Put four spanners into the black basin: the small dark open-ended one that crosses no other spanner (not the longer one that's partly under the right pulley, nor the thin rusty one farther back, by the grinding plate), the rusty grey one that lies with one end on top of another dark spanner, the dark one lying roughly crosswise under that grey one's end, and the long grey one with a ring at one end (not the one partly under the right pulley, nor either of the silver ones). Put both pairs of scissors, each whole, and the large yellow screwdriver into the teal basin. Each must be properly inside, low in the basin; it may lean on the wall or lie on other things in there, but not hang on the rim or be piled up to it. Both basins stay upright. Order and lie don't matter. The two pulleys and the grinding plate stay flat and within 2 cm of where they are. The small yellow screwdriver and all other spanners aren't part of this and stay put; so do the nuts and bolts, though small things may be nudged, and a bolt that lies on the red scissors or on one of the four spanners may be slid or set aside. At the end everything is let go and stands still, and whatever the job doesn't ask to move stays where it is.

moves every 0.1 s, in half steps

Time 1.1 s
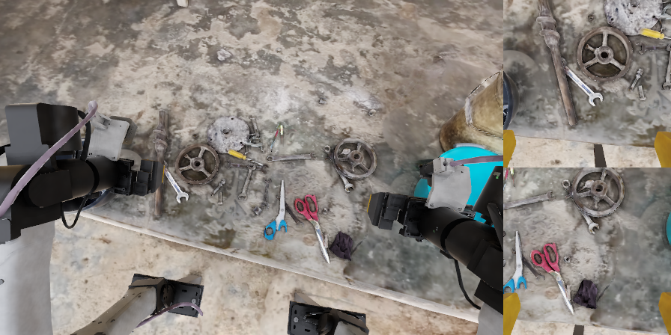C569 R575611274506587549599501487094 L440615296508588547598500482094

L506506501500500500460
L514510500498500500460
L531524501496500501460
L543530503498498500473
L553540501496494501485
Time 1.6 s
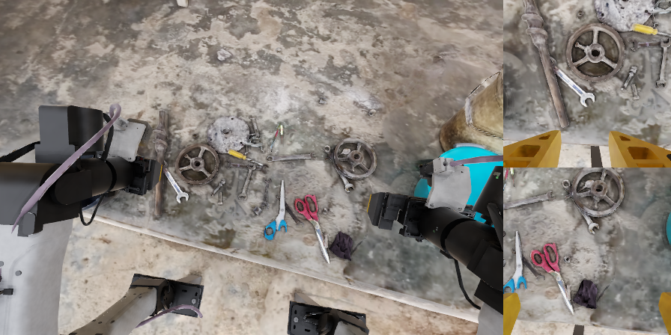C569 R575611274506587549599501487094 L446620296510589544598499479030

L557542499496492501500
L559542498496490503500
L557542499496488503500
L557544500496488503500
L555548503496488501500
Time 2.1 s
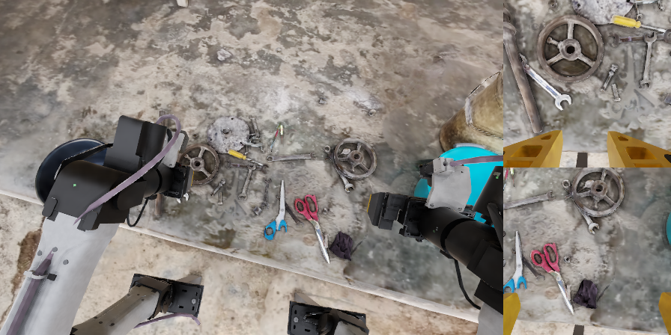C569 R575611274506587549599501487094 L461630296510591541598499479029

L556552505494488503500
L558552504492488503500
L558552506494488503500
L558554506494488503500
L558554504494490503500
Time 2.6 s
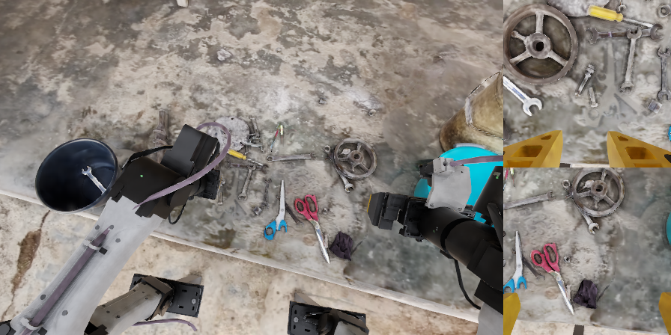C569 R575611274506587549599501487094 L475641297509593536598498481029

L560552504494490503500
L560552504494490503500
L560552504494490503500
L560554504494490503500
L560554504494492503500
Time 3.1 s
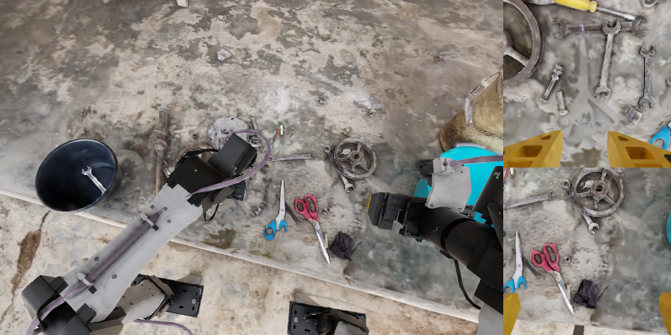C569 R575611274506587549599501487094 L489652297507595531598498483029

L562550506496492503500
L564546507498492500500
L567540513500492500500
L572536516500492498500
L576532518502494498500
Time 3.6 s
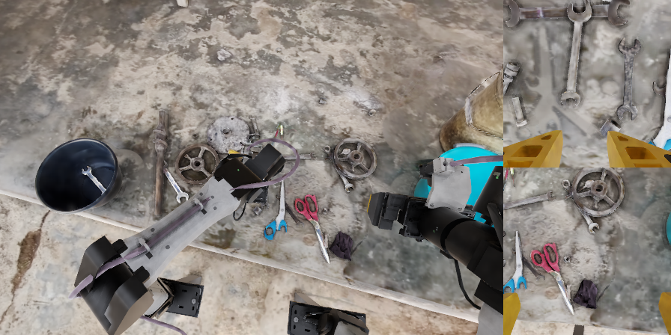C569 R575611274506587549599501487094 L500664297504597525599500484029

L574530518502494498500
L553516515504494497500
L545516515503494495500
L539516516503496495500
L541520515503498495500
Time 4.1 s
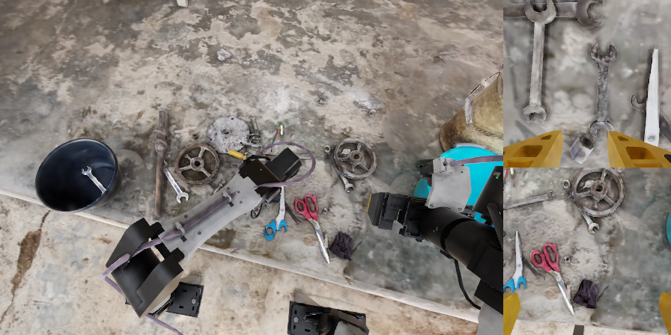C569 R575611274506587549599501487094 L509673298504597523599500486029

L530512509
L526508508
L522506510505498495500
L520512509
L515518504
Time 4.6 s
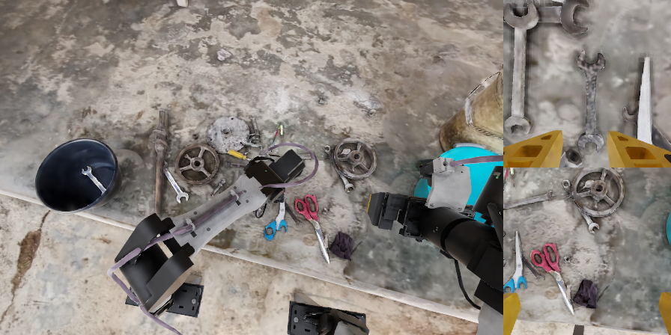C569 R575611274506587549599501487094 L513676299505597524599498487029

L510520500
L508518499
L503522495
L501526496
L501524494
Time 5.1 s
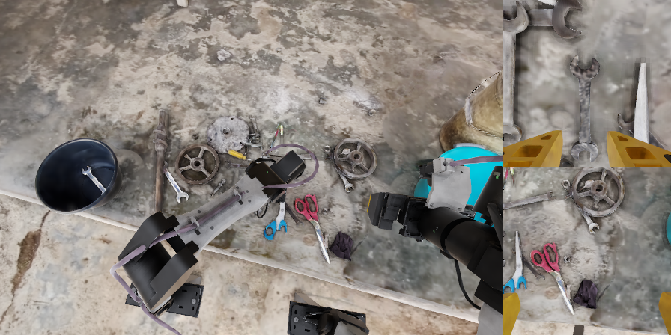C569 R575611274506587549599501487094 L514678300506597525599497487029

L499520494
L499514496
L501512496
L501510496
L501510496
L499510496
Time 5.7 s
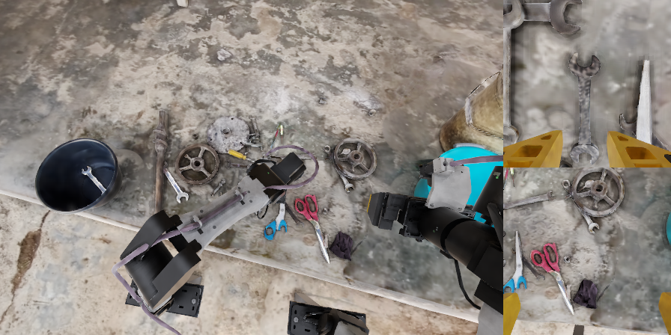C569 R575611274506587549599501487094 L514679299506597524599497487029

L500506498
hold
hold
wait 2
L499504504
L499510504
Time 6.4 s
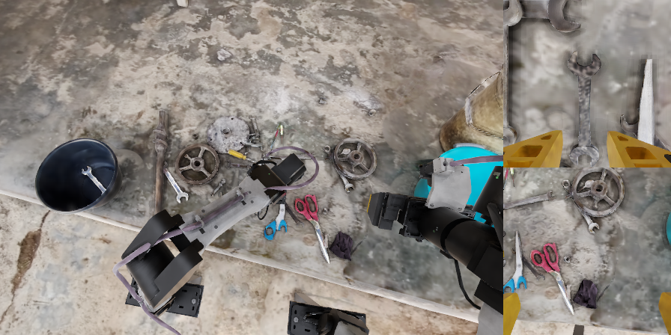C569 R575611274506587549599501487094 L514680299505597524599498487029

L499516504
L494520503
L494520503
L493516505
L495514505
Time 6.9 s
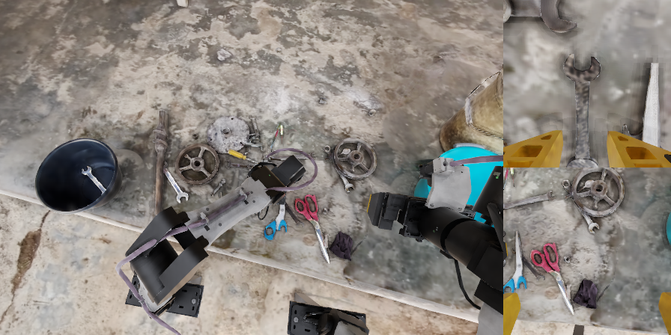C569 R575611274506587549599501487094 L514683299505597525599498487029

L494516503
L494518503
L492520503
L492520503
L492518501
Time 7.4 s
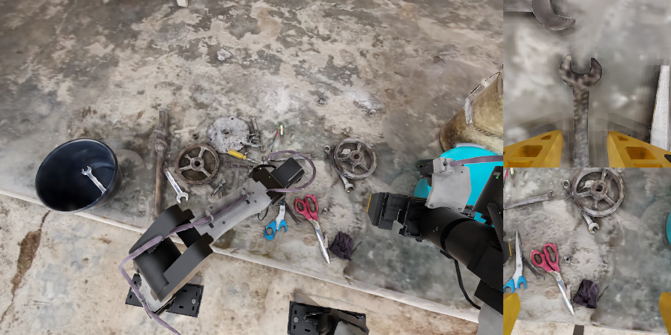C569 R575611274506587549599501487094 L514687299505597525599498487029

L492518501
L494518503
L494514503
L500500500
L500500500500500500500
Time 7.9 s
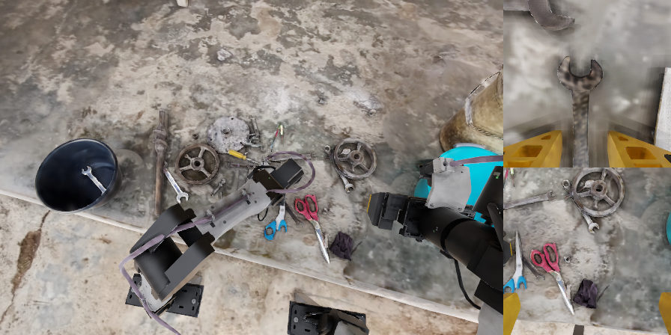C569 R575611274506587549599501487094 L514688300506597525599497487029

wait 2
L498500500500500500471
L498500500500500500471
L500500500500500500491
L500500500500500500492
L500500500500500500492
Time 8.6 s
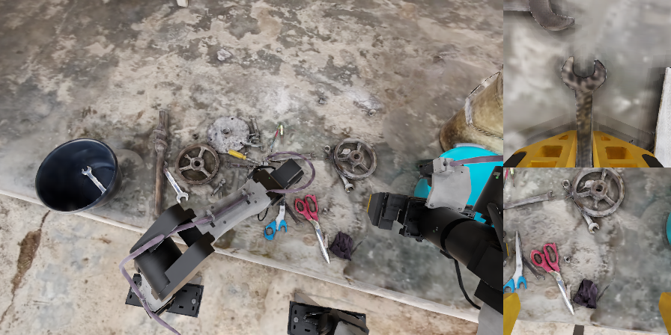C569 R575611274506587549599501487094 L514688300506597525599498487009

R494506501500500500460 L500498502
R490512502498500500460 L503494504
R478528502496502501462 L503478504
R465536506498500500479 L505460505
R456542505498502500490 L499432506
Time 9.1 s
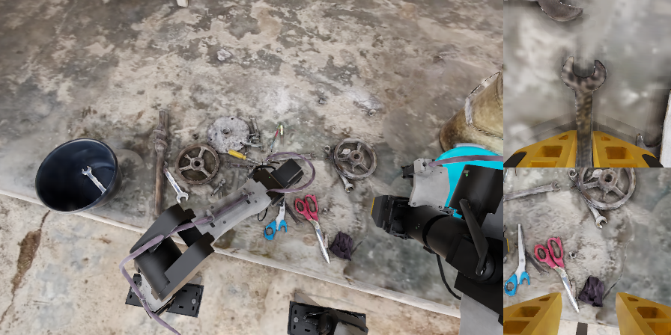C569 R571616275503589545599502489035 L513688299503597524599500487009

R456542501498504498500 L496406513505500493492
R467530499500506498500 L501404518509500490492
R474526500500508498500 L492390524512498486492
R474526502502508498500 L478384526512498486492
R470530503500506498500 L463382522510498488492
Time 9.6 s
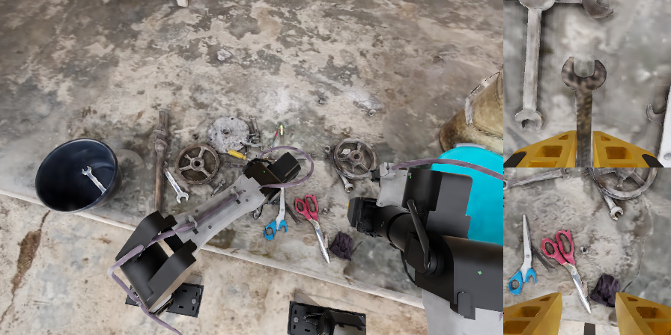C569 R562626276502591541599502490035 L507677297499598520599503490009

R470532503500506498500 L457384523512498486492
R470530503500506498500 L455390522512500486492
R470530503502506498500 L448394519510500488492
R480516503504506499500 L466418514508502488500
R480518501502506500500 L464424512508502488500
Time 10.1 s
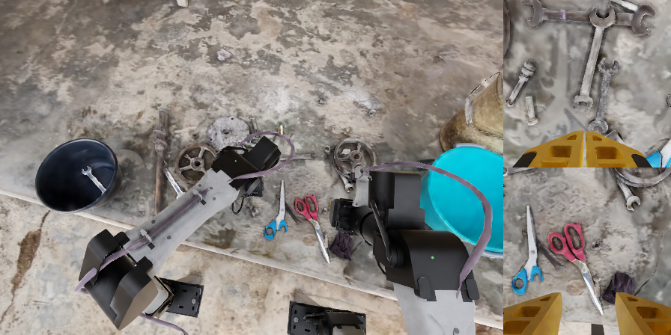C569 R556634276502593538599502489035 L496664300500597523600502493000

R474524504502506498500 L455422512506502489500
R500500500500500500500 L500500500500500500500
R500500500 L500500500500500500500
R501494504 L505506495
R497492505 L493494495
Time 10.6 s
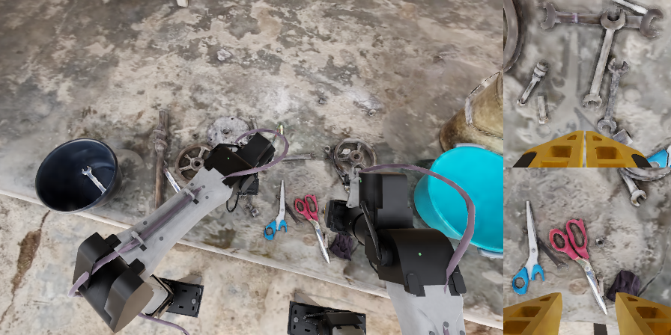C569 R554637276502593536599502488035 L493663300499597523600502493000

R497492505 L493492497
R497492507 L494492499
R499492506 L497496505500502498526
R497492505 L500500510500504498526
R497492505 L507510527501512496516
R499494504 L516520544501518496500
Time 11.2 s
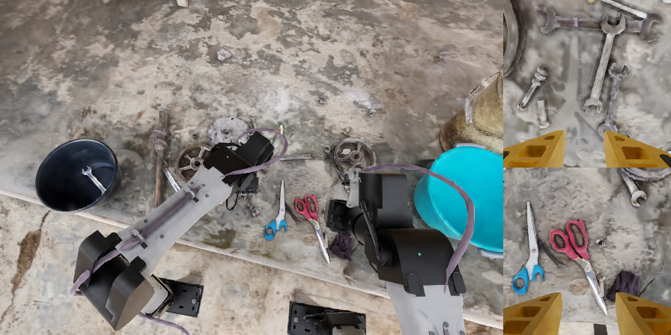C569 R554637276502593537599502489035 L493664302500597523600502492025

R499494504 L524530555499526494500
R498494502 L530528558501530492500
R500494502 L530508548502526489500
R500496502 L529504540502524489500
R500496502 L529506538504520489500
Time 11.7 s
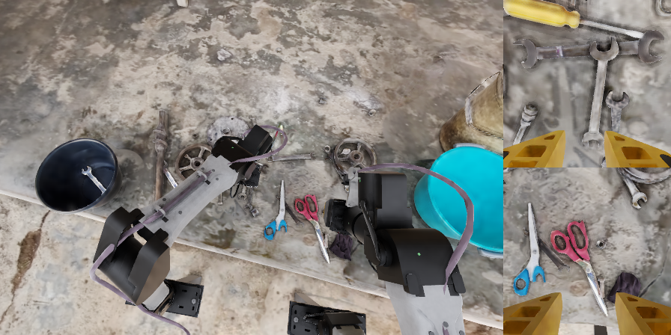C569 R554636277502593537599502489035 L495672310503597522598502480025

R500496500 L526510536504518489500
R502496500 L518512525501514492500
R502496500 L515510518501510494500
L515508514501508494500
L512508512501506494500
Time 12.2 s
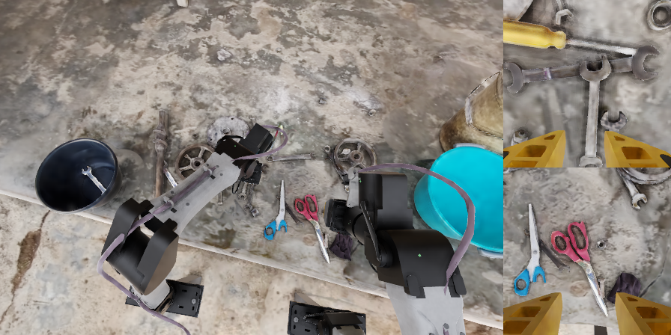C569 R554636277502593538599502489035 L497676313505597523597501475025

L510510509501506494500
L507516505499504494500
L504520499497504496500
L502518498495504497500
L502512498495504497500
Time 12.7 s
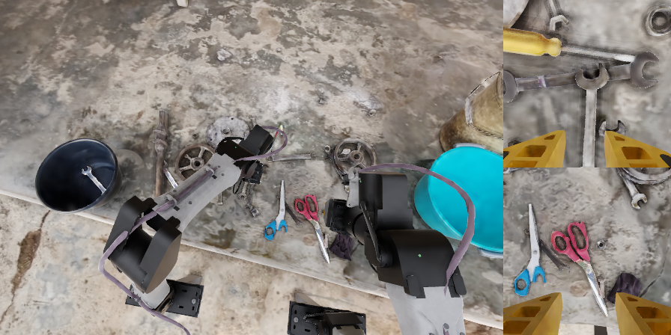C569 R554636277502593538599502489035 L498678314506597525597500474025

L504506499495504497500
L504506499497504496500
L504504499
L502504500
hold
hold
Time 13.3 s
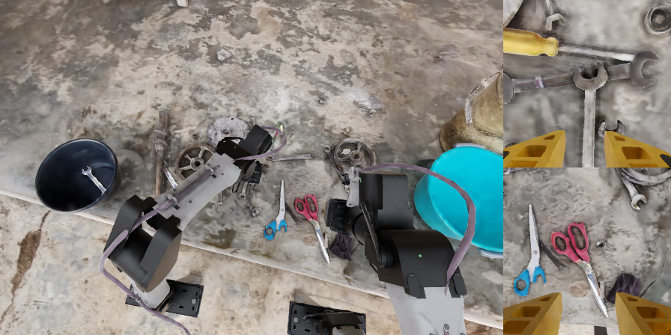C569 R554636277502593538599502489035 L498678314508597523596499473025

hold
hold
hold
hold
L500506500
L500512502
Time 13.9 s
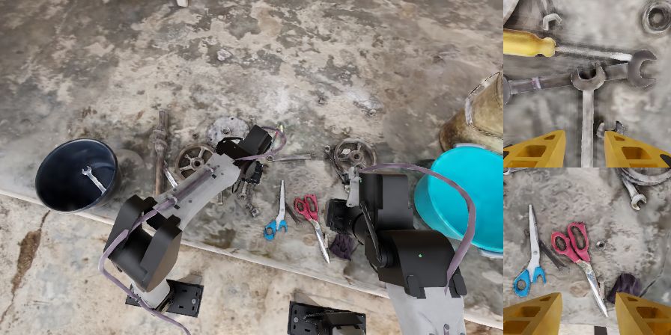C569 R554636277502593538599502489035 L498679314509597523596498473025

L500516500
L498518500
L498518498
L498518500
L498518500
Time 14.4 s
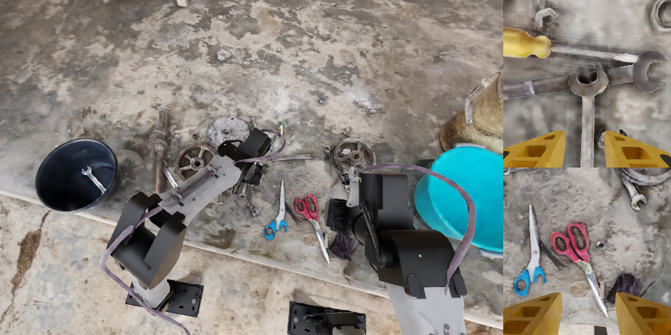C569 R554636277502593538599502489035 L498683314509597523596498473025

L498514500
L498514500
L500514500
L500516500
L498518498
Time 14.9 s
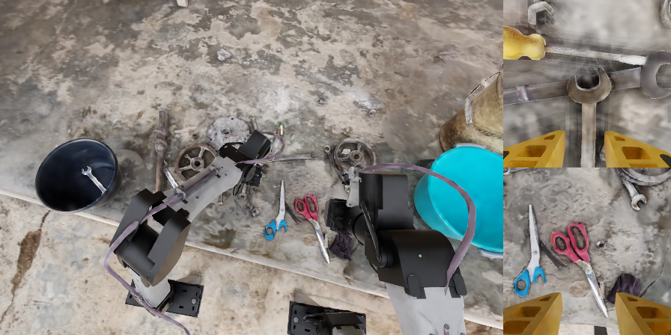C569 R554636277502593538599502489035 L498686314509597523596498473025

L500518498
L500518498
L500518500
L497520496
L497516494
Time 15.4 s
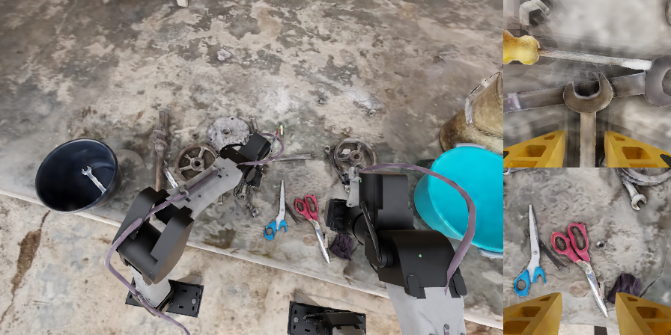C569 R554636277502593538599502489035 L499688315509597524596498473025

L500500500500500500500
hold
hold
hold
L500500500500500500474
L500500500500500500474
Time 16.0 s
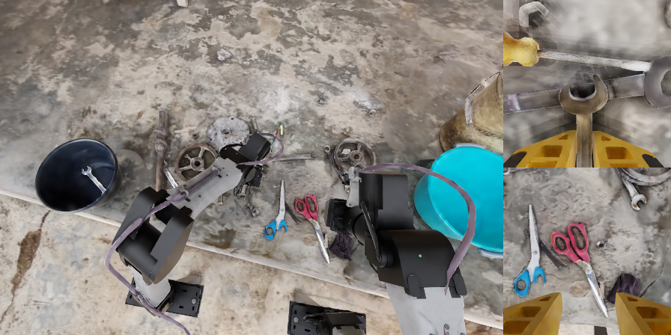C569 R554636277502593538599502489035 L499688315510596524596497473009

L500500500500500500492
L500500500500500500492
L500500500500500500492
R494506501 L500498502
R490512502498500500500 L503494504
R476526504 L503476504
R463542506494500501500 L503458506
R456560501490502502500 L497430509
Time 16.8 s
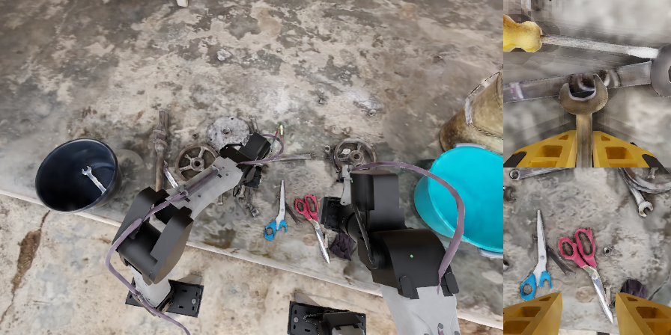C569 R550636279501591541600503491035 L497688313507598520596499473009

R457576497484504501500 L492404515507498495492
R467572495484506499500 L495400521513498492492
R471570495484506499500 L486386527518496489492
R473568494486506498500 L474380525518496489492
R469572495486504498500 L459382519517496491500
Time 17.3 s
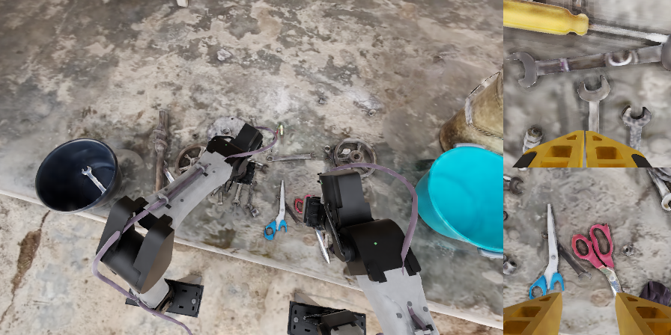C569 R544643280501592538599503490035 L492678312505598519597500475000

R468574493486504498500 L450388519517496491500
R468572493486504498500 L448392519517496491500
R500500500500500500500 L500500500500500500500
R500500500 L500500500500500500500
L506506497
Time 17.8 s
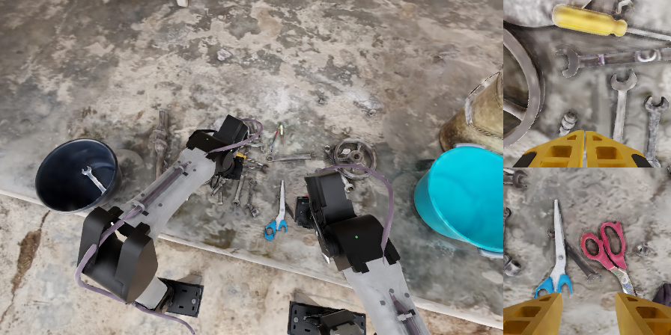C569 R539648281500593537599504490035 L484671313505598520598499478000

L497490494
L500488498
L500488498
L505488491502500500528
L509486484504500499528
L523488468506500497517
